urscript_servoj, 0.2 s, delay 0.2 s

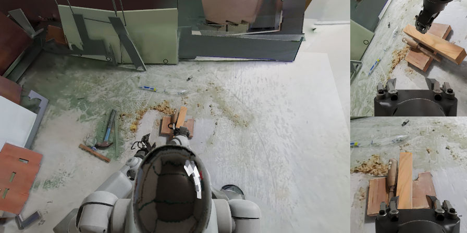R joints -50 91 -1 79 43 -34 49, 531 -38 136, 61 -5 -79, -14 -99 -4, 57. L joints 72 -58 1 -108 26 39 9, 434 138 202, 73 -14 -66, -63 -49 -60, 63. Camera -11 1 1506, 42 1 -91, 5 -100 2
servoj([-0.8803, 1.5849, -0.0176, 1.3722, 0.7445, -0.6010, 0.8504]) # right
rq_move(104) # right
servoj([1.2543, -1.0204, 0.0129, -1.8895, 0.4480, 0.6854, 0.1583]) # left
rq_move(88) # left

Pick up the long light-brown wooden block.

servoj([-0.7210, 1.5874, -0.1828, 1.1739, 0.9749, -0.4789, 0.9935]) # right
servoj([1.1984, -1.0309, 0.0440, -1.8463, 0.5695, 0.6697, 0.2588]) # left
rq_move(91) # left
